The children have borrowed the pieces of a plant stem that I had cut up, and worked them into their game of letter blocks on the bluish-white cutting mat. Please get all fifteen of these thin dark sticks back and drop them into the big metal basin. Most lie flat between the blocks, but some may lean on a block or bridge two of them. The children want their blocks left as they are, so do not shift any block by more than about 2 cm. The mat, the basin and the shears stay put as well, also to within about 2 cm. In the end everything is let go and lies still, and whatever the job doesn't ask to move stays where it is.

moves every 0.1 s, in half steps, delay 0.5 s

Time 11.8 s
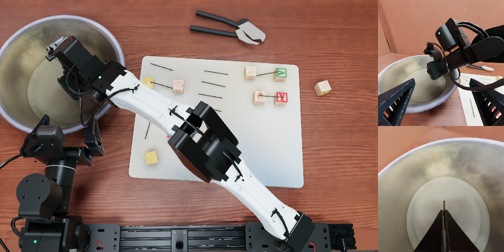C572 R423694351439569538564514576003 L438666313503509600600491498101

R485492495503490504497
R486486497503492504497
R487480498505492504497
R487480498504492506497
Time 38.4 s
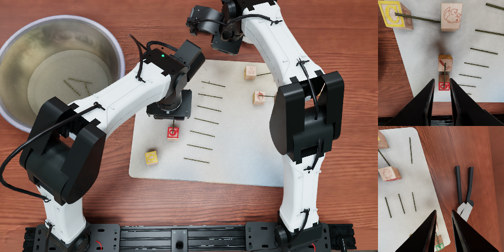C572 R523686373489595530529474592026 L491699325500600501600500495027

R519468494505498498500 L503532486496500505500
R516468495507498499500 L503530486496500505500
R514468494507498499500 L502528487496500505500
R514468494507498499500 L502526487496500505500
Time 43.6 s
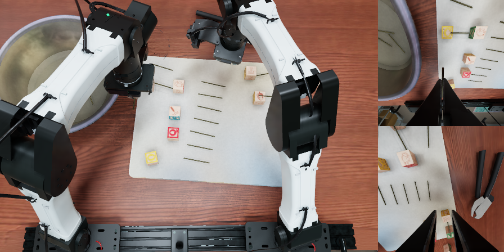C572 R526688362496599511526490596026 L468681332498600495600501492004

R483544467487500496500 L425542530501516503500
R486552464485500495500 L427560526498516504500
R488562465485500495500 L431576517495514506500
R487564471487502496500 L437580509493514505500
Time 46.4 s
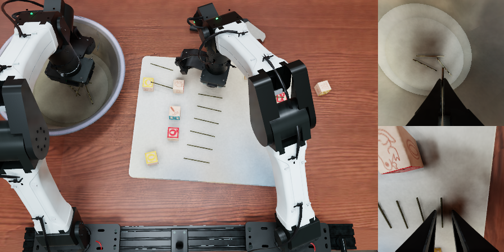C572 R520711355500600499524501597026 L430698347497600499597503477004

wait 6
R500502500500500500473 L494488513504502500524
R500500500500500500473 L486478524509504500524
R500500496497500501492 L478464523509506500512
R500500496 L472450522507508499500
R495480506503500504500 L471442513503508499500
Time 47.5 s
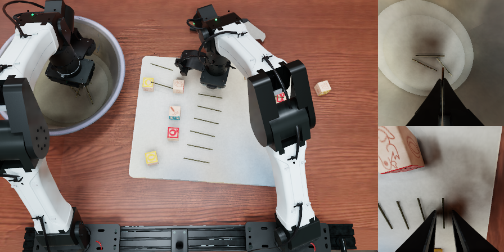C572 R520712354501600498525501597026 L430699347497600498597503477004

R491458518506498505500 L471440504501510498500
R491430518506498505497 L475444501501510498500
R489400523510498507497 L475448501503510499500
R486390533515498510497 L480450504505510498500
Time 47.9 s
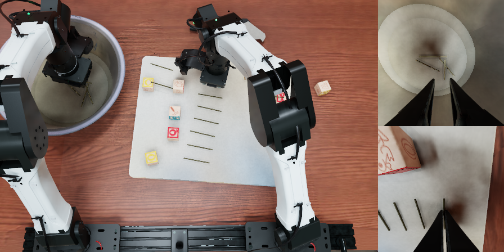C572 R520712355501600500525500597003 L428698348497600499597503476027

R464388529518498513497 L479450501505510498500
R442386523521498517497 L478446500504510500500
R430388519522500518497 L478444500504510500500
R415392514523500522497 L478444505509510500500
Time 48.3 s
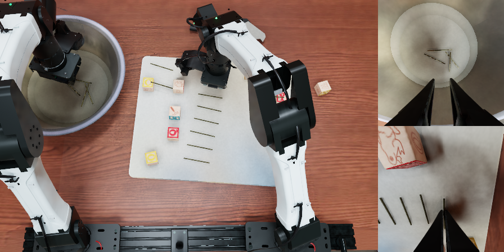C572 R521709353503600496525503597003 L423692346497600496596502473027

R410392516525502526497 L477448506509510500500
R408392515527502527497 L475446506511508501500
R404392513528502529497 L475444506513510500500
R400392513530502530497 L474446503512510499500
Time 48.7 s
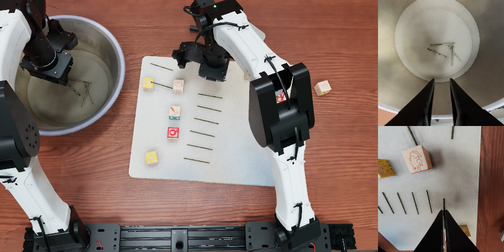C572 R517701354502600496525503597003 L420688344498600493595500469027

R403392512530502530497 L475442501513510502500
R402392514529504532497 L475438506514510503500
R401392516531504533497 L474438503514512503500
R398392517531504533497 L472438502517512502500
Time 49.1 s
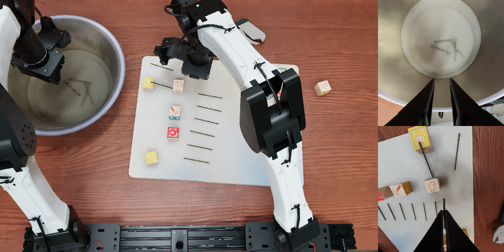C572 R506695353496600501524500597003 L416685344498600493594499465027

R398394512531502533497 L471438499517512502500
R398394512530502535497 L471438499516512503500
R402400510528502534497 L473440500514512503500
R402402510526504533497 L472442498514512503500
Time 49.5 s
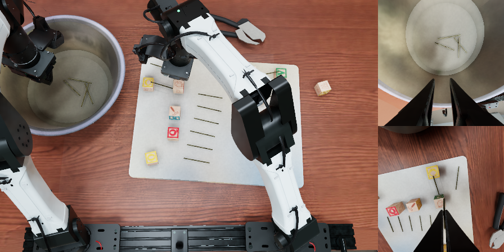C572 R494691353490599508524495597003 L413683343498600493593499462027

R400408509526504533497 L470444497516512503500
R400416509525502530497 L472444498516512503500
R403440506522504528497 L472444498516514503500
R403460511521504526497 L472446498515514505500
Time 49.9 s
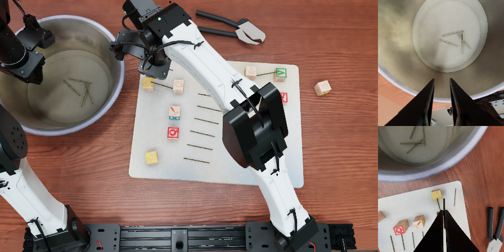C572 R477685354478596520526486596003 L407680342498600495590500457027

R409478509517506524497 L470446497515514505500
R416496512514506520497 L470444497515514505500
R420502514512506521497 L468444498515514505500
R425506517512506521497 L470444498517512506500
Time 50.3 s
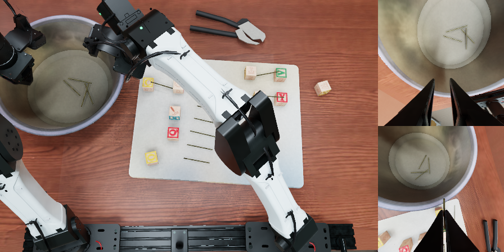C572 R462677354465589530528479594003 L403678340497600497588501453027

R428512516512506521497 L470446498517514506500
R430516515510506520497 L470446497517514506500
R439522510507504517497 L472448498515514505500
R457514510505504512497 L479450501516510503500
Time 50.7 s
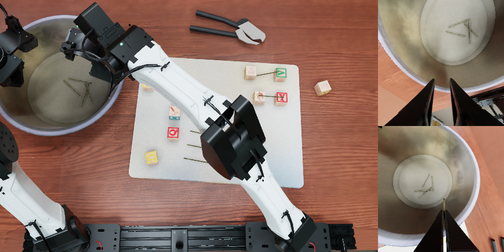C572 R447680353456583536531477592003 L398676339497600498586502448027

R465504512507504512497 L483450503516510503500
R463488515511502514497 L487450505516508503500
R467488513509502513497 L488450507516508503500
R472502506505500507497 L489450508516506503500
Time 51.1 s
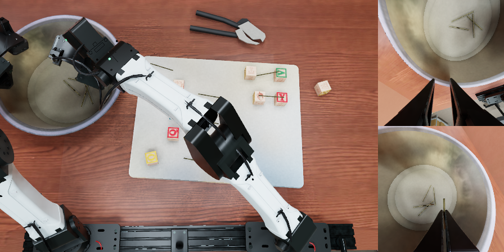C572 R436688355450577539534476591003 L393675337496600500583503444027

R475504506505500507497 L492452507516506503500
R476492508507500508497 L495454506516504503500
R475480510508500511497 L495454506516504503500
R478482509506500510497 L495454506516504503500
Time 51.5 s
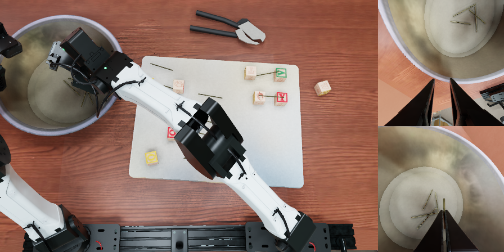C572 R431694355447574541536476590003 L390674335496600501580504441027

R479488507505500507497 L495454506514504503500
R479490506505500507497 L496456507514504503500
R480480508507500508497 L498456508514502503500
R482470509507500508497 L500456509514502503500
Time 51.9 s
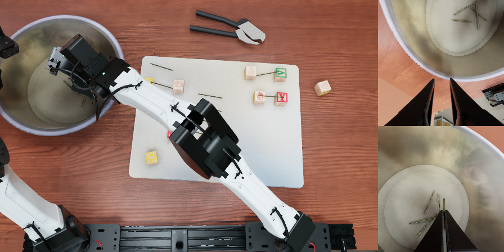C572 R429699355446574540536477590003 L389674335495600501579505439027

R485468508505500507497 L500456509514500503500
R485468508505502507497 L500456509514500503500
R487468509505502507497 L500456509514500503500
R487466509507500508497 L501462507513500502500
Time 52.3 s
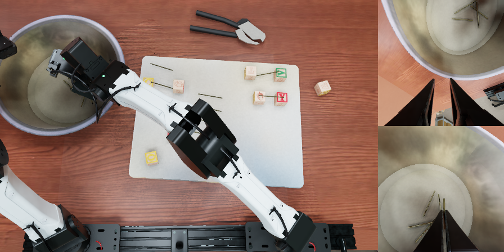C572 R427701355445573541536477590003 L387673335495600502578505438027

R487466509506500505497 L503476504509500500500
R490470506506500505497 L504492502
R494480504
R500494500 L501504498
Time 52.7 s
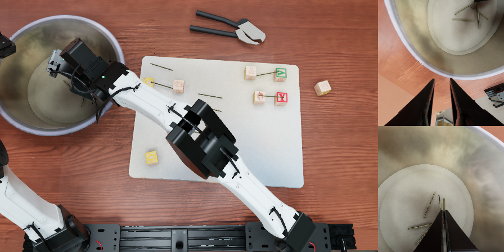C572 R427702355445573541536477590003 L387672335494600504578507438027

L501504498
L501504498
L501504498
L501504498
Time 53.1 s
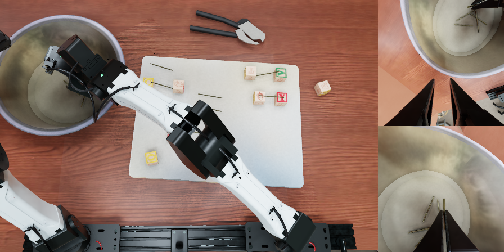C572 R425698356443570543537476590003 L387667336493599510578511438027

L501504498
L501504498
L501504498
L501504498
R500492500 L501504498
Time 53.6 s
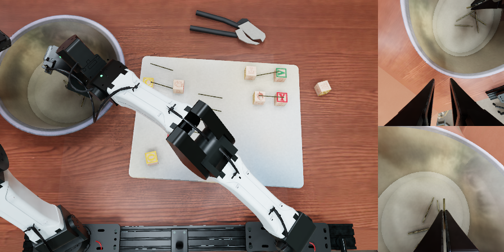C572 R425698356443570543537475589003 L387667336494599510578511438027

R500492500 L501504498
R499492502
R502460505496504507524 L520508510499498493500
R504430511495508515524 L539512519498496486500
R505414513493512519517 L546514525499494484500
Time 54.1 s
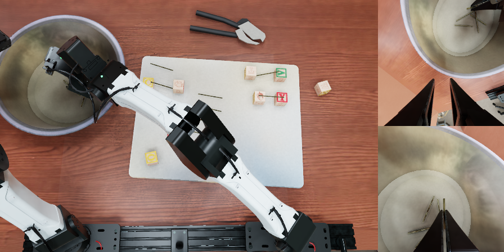C572 R425699356443570543537476590003 L387667336494599510578511438027

R523400507494510522500 L557516534500496482500
R546404496491506518500 L563520540499496484500
R568418489489504513500 L567520540497498483500
R576438486488500505500 L575518539498502486500
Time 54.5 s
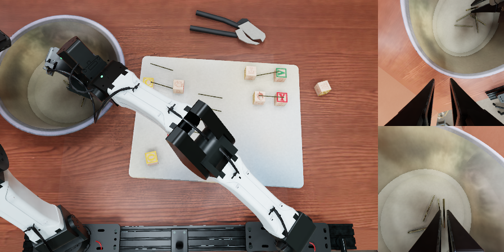C572 R426699356444571542537476590017 L388667336495599510578510439027

R575454479488498501500 L577518538497506487500
R573466474489496499500 L580518537499508488500
R573470469489492495500 L583520534496512489500
R578470469491490491500 L586520529495516491500
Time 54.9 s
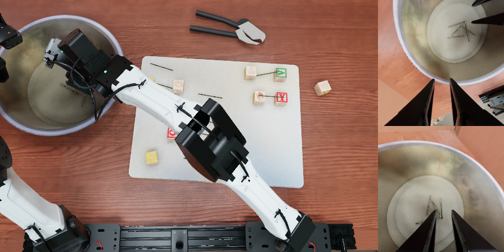C572 R430688354442569543542480589026 L396669339502600509579504439027

R574468472494490490500 L584522528495518493500
R577474471495488491500 L585520526495520496500
R578480469496488489500 L588518525497522496500
R581488466495488487500 L589518524497524496500
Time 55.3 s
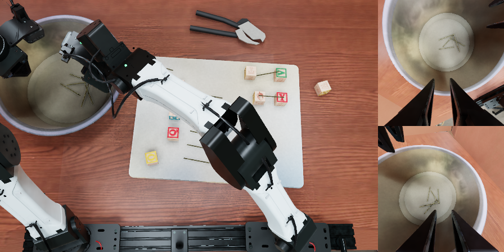C572 R442680351443571540543484589026 L407670343507599508576500435027

R578494467495488487500 L591516523497528496500
R578498469495486487500 L593518523499530497500
R578502469497486487500 L592514525501532498500
R578506469497486487500 L594512522500536500500
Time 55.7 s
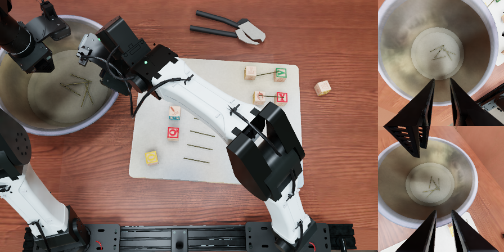C572 R455675345446576536539484591026 L421671347510599506568497427027

R578508467495486487500 L595512524502538501500
R572510471495488487500 L590514522502536501500
R571512473494488486500 L590516517501536503500
R572514471494488486500 L589520515502536505500
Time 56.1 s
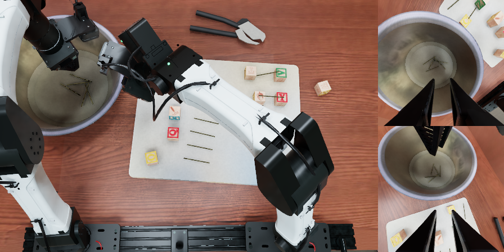C572 R469674339452581532533483593026 L435673348512599503557496418027

R576516473492490485500 L591522514502536505500
R575516474491490482500 L586534511502536510500
R573516478491490482500 L580546510501534512500
R571518479491492482500 L574552508503532513500
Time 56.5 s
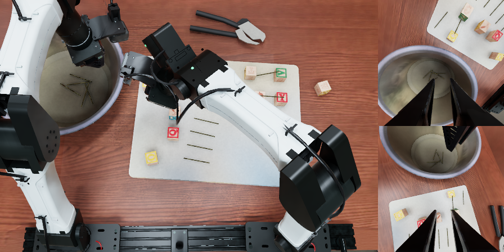C572 R482675334458586529527482594026 L449673351512599503540498409027

R571518482490494480500 L567564508503530513500
R573518482488494479500 L559574502500528513500
R571518486488494479500 L550588493497526516500
R574518485488494479500 L543602490494524517500
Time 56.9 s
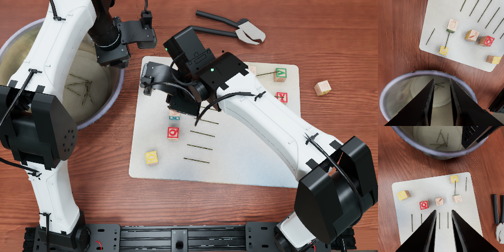C572 R494676329465591523522483596026 L464676351511599501523498403027

R571516486488496479500 L536600491494522517500
R567514486490496480500 L529592492493518514500
R554512491493496483500 L523580494494514513500
R547510490492496485500 L515570496496510509500
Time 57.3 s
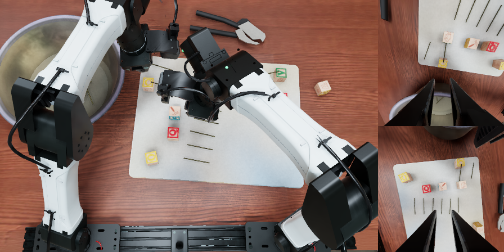C572 R506678325475595517517488598026 L475683352508600503508502400027

R545510491491498487500 L510562498498508508500
R542510492491498487500 L504556497496506507500
R535510493492498489500 L504552495496504507500
R530508493494498490500 L504550495495504506500
